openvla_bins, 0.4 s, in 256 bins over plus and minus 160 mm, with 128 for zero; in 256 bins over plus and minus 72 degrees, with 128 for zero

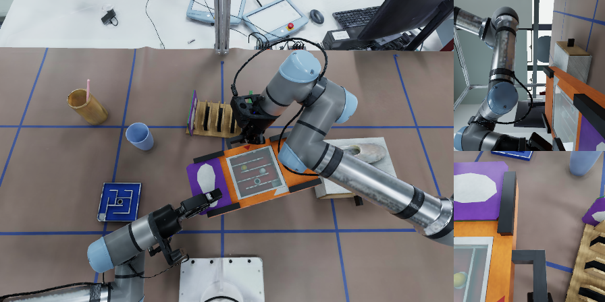R 53 -42 736, -35 46 82, -29 -88 37, 16. L -26 116 597, 88 -43 19, -3 35 94, 35. Camera 820, 2 -35 -94

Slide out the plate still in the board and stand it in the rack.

158 113 110 126 124 118 0 128 128 128 128 128 128 103
